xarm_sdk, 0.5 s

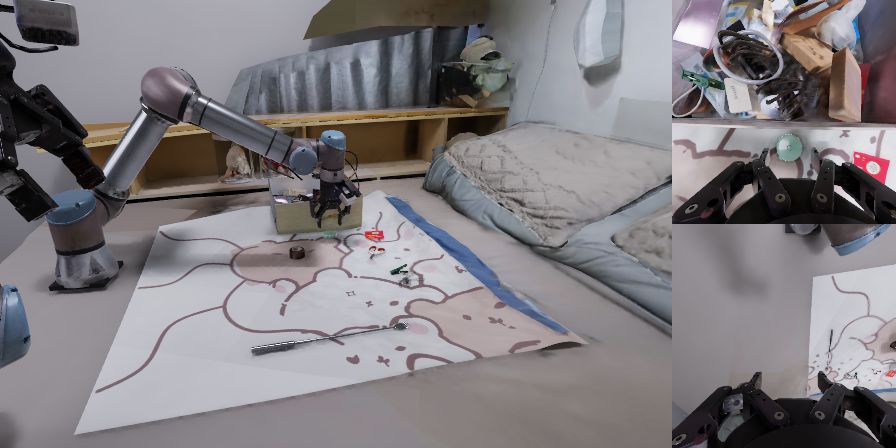R 379 -371 421, 48 0 -88, 1 100 0, 88. L 711 486 50, -3 17 -98, 99 14 0, 68. Camera 570 -731 522, 12 93 -36, 99 -13 0
right.set_servo_cartesian([378.6, -370.8, 420.6, 179.7, 28.8, 179.5])
right.set_gripper_position(850)
left.set_servo_cartesian([711.1, 486.2, 50.4, -179.8, -10.1, 97.8])
left.set_gripper_position(656)

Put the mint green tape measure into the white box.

left.set_servo_cartesian([710.5, 492.4, 17.8, -179.8, -10.2, 97.7])
left.set_gripper_position(659)
